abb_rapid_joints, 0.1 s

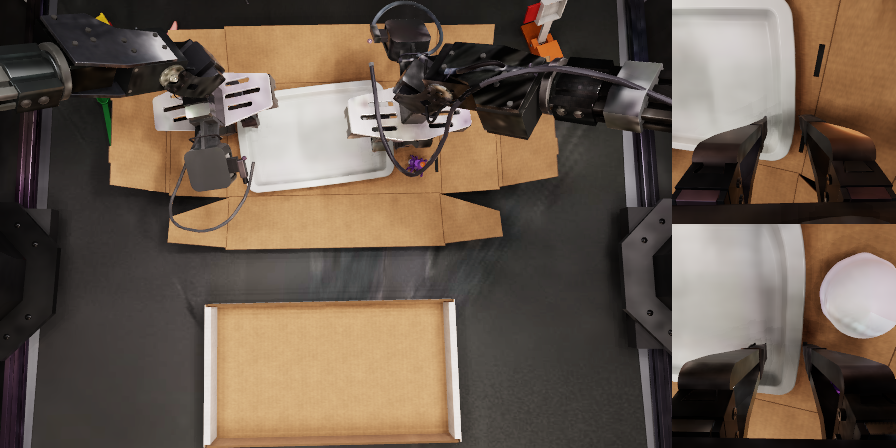R joints -27 22 14 7 44 52, 182 -65 22, -2 19 -98, 12 -97 -19, 26. L joints 34 15 27 -6 37 119, 210 132 17, 2 -18 -98, -13 98 -18, 27. Camera -10 5 717, 12 0 -99, 0 -100 0
T_ROB_R: MoveAbsJ [-26.7,22.2,14.4,7.1,44.2,51.9], vmax, fine, tool0;
T_ROB_R: g_MoveTo 25.8;
T_ROB_L: MoveAbsJ [34.0,15.4,26.6,-6.1,37.1,118.7], vmax, fine, tool0;
T_ROB_L: g_MoveTo 26.5;

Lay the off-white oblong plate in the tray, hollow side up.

T_ROB_R: MoveAbsJ [-26.1,23.8,12.5,6.8,44.9,52.7], vmax, fine, tool0;
T_ROB_R: g_MoveTo 26.3;
T_ROB_L: MoveAbsJ [32.4,16.5,24.9,-5.7,37.2,117.5], vmax, fine, tool0;
